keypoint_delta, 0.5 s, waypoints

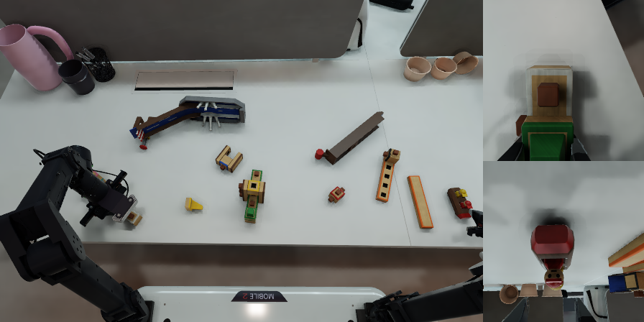R 598 791 241, -5 71 71, -100 -1 -7, 35. L -385 817 272, 21 97 -13, -50 -1 -87, 31. Camera 865, -4 89 46, 100 4 0

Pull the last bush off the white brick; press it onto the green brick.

R480500534524494505480512486 L506469509518500529486500477
